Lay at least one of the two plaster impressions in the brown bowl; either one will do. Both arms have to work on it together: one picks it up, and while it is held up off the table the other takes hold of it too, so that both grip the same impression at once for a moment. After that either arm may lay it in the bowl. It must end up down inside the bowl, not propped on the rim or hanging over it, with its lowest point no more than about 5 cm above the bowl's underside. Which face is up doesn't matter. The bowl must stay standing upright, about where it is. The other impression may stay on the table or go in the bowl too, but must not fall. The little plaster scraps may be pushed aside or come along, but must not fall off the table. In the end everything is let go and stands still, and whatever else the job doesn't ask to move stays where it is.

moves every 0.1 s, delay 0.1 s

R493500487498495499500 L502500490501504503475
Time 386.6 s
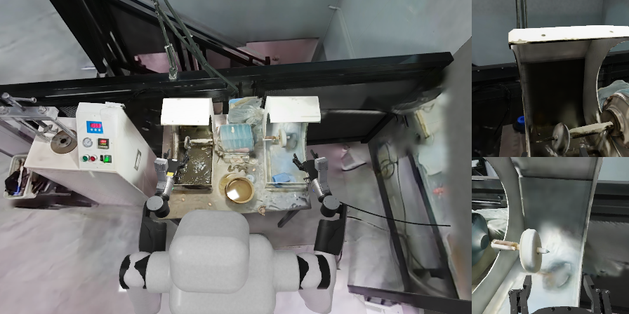C567 R572767369478526594597501523071e569754227 L436763371516524596599503483071e421756226

R487501475495490498500 L503499480501508507475
R486502468494489497500 L503500473501509509484
R485503467494489497500 L504499472502510509500
R485504470494489497500 L504501475502509508500
R486505471494489496500 L504501475502509509500
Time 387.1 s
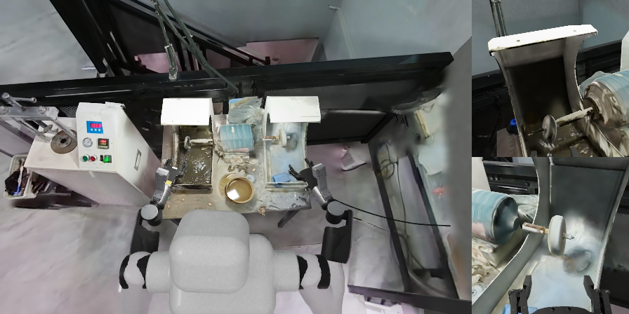C567 R564768355461536585591501541071e574749220 L438762360528523593593517468046e413750217

R485505469494488496500 L507501474503511509500
R486505471494489496500 L506501477503510508500
R486507472494490495500 L505502477502509508500
R483508470494489495500 L507500476503510509500
R485508473494489496500 L507501479503509508500
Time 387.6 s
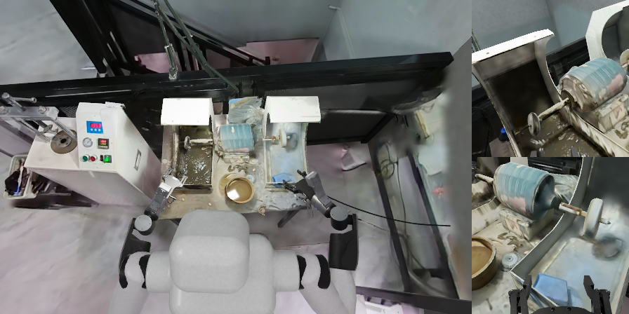C567 R555771340448547571581500559071e581741214 L441762348541522589582533454046e405741209

R485509473494489495500 L508501479503509508500
R484511472494488494500 L509500478504511508500
R485510475495490495500 L508501481504509507500
R485513476495490494500 L507502482504509508500
R482516473495488493500 L510502481505511508500
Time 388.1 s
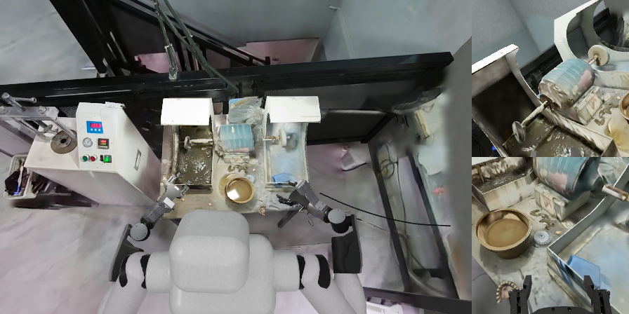C567 R547776328441559555569500573071e586735211 L446761338553521582568547444046e400733205

R484513476495490495500 L508502483504509507500
R484515477495490494500 L508502484504508506500
R483518478495489493500 L511501484505510507500
R483517479495490494500 L510502486504509507500
R491509488498494497500 L504502492502505504500
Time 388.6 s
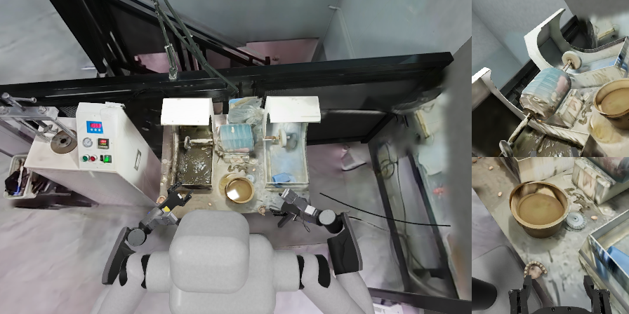C567 R539785316440570539554500584071e592730212 L451762330563521574552560439046e396729203

R493508491499495497500 L504501494502504502500
R493511491498495496500 L506501493503505503500
R491510491498496497500 L505501493503504503500
R493507494499497497500 L504501495502503502500
R494506495499497498500 L503501496501503502500
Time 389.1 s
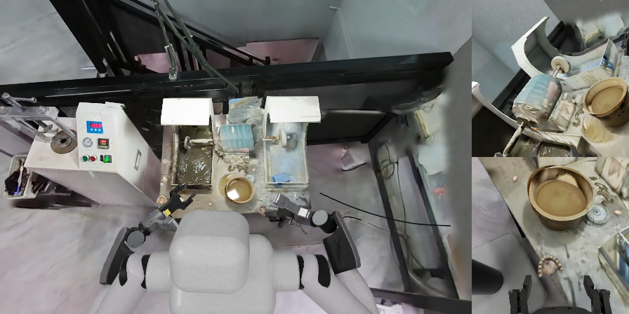C567 R536790312441574532548500588071e595728214 L453762327567521571545565439046e395727204

R495505496499497498500 L503500496501503502500
R497505497499497498500 L503500496501502501500
R497504497499497498500 L503500496501502501500
R497505496499498498500 L504500497502502501500
R497504497 L503500498501502501500
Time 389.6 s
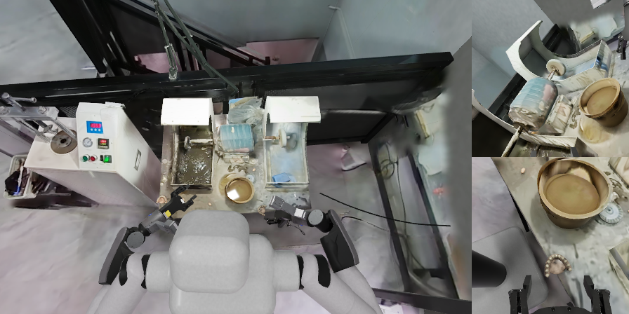C567 R534792310442577529544500590071e596728215 L454762325569521569541567438046e394727204

R498501499
hold
hold
hold
R497507505
R495514509501499499500
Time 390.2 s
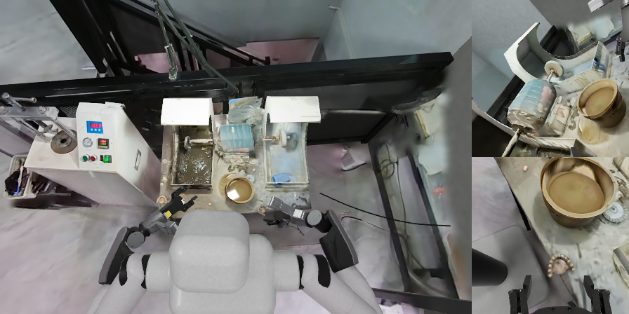C567 R533794310443577528544500590071e596729217 L455762325570521568540568438046e394727204

R494516509
R494513507
R495511505
R495509504
R496507504
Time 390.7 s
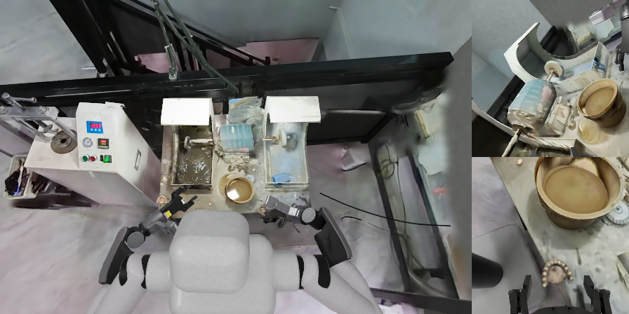C567 R530800313443577528543499590071e596733221 L455762325570521568540568438046e394727204

R498504503
R498504502
R497506502
R496507502
R497506502
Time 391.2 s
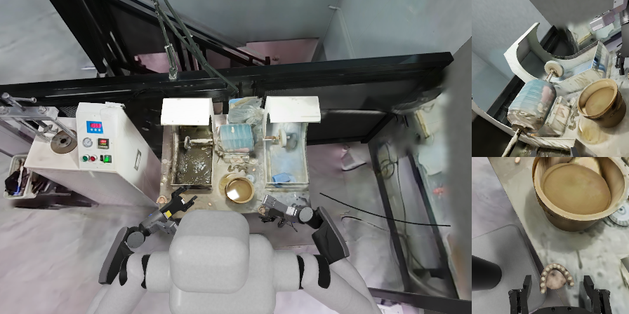C567 R529803314443577528543499590071e595734222 L455762325570521568540568438046e394727204

R498503502
R500501501
hold
hold
hold
R500500500500500500460
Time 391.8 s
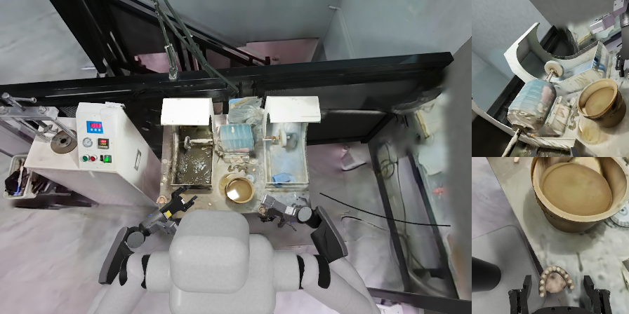C567 R528804315443577528543499590071e595735223 L454762325570521568540568438046e394727204

R500500500500500500460
R500500500500500500460
R500500500500500500460
R500500500500500500460
R500500500500500500460
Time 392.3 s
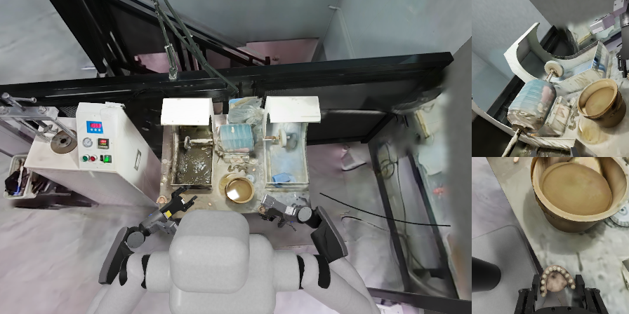C567 R529804315443577528543499590049e595735223 L454762325570521568540568438046e394727204

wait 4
R500493500500499502490 L505501500503503502500
R499486500501499503490 L510502501505506504500
R499477501502498504490 L517503503507510506500
R496471501503497506490 L521504504510513507500
R496469503503496505490 L523504505511514507500
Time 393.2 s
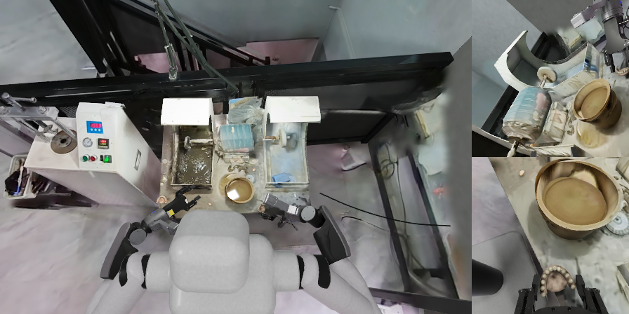C567 R528795315437572528541500591049e596734223 L461763325577521560525577441046e392731210

R494470503502495505490 L523504506511513507500
R491470506502495504490 L523503505511514506500
R489471508503494503490 L523502505511514505500
R485472509503493503490 L522503505512513505500
R484473511502492503490 L523502505513513505500
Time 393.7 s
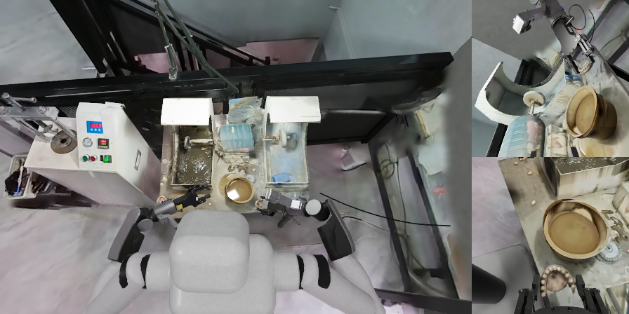C567 R523781317429567524532500595049e598734228 L472766327588520543502589455046e391740224

R480476512501491502490 L524503505512513504500
R479479515501491501490 L524502505512513503500
R477483517502491501490e507501545 L523502505513514503500
R476487519502491500490e504500548 L523502505513514503500
R480493518501491499490 L524502505513513502500e502508535
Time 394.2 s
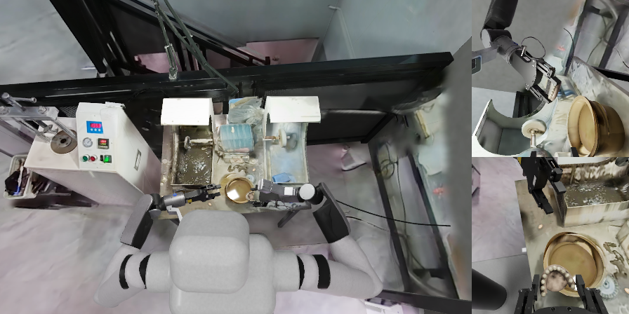C567 R512772324425565512516500599049e600736245 L484768328595519525486597478046e395748239

R481494518501492500490 L525501504513513501500e500505536
R485497515501495500490 L524504502512514502500
R489499511501497500490e500496522 L524502503512514501500
R494499505e506491513 L523501504507508499500e504502526
R500500502 L520500504e494496518
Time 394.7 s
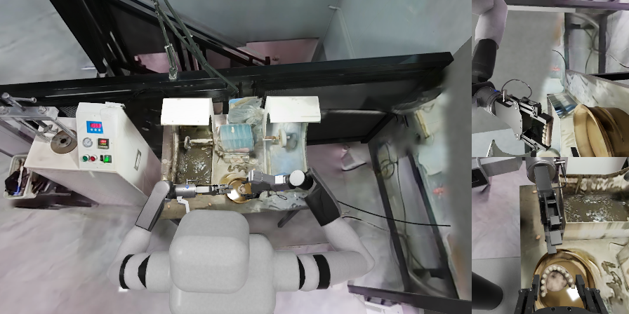C567 R505771329424564506508500600049e599737258 L496769330598516508483599502046e398752253

L515504499
L509502498
Re506492503 L508502499e491494508
Re507491504 L508502500e489492511
R502501500 L507503499
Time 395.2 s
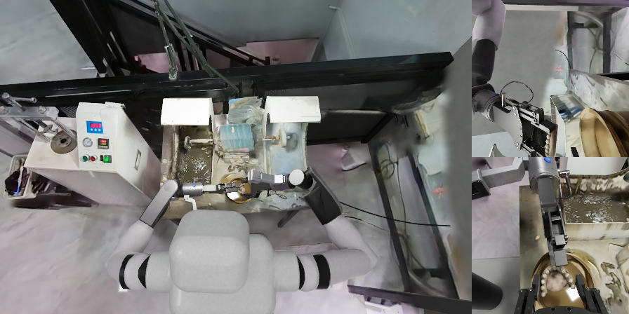C567 R505771330424565506507499600049e601735260 L501771330598517508483599502046e396750259

L507502499
L508501500
L509502500e495495509
L507501500e492493509
Re504493503 L502502498
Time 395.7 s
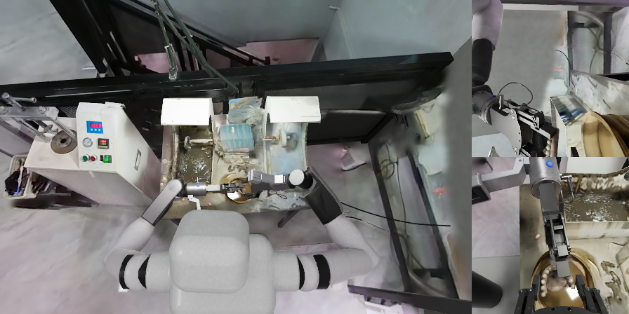C567 R505771329424565506507499600049e601734260 L505771331598516508483599502046e395749262

Re504494503
hold
hold
hold
hold
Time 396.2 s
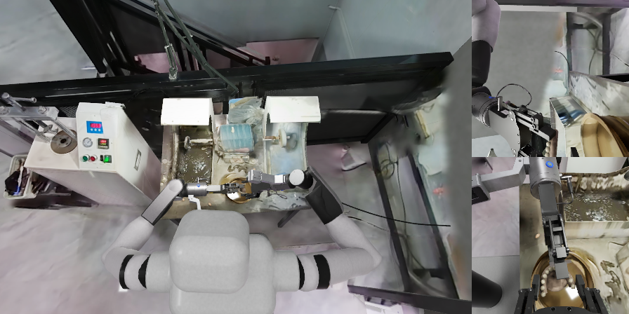C567 R505771330424565506507499600049e602733260 L505771330598517507483599502046e394748263

hold
hold
hold
L500499500500500500460
L500497500500500500460
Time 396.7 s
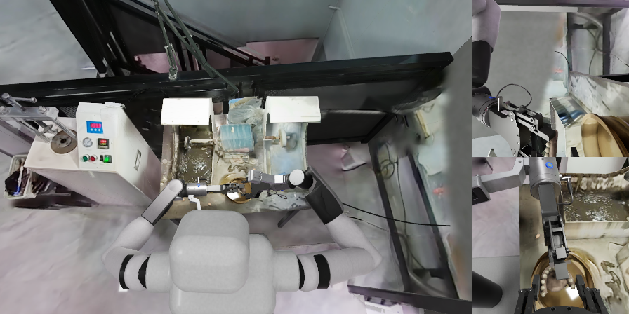C567 R505771330424565506507499600049e602733260 L505771330598517507483599502040e394748263

L500498500500500500467
L500501500501500501486
L500501500500500501486
L499501500500500501486
hold
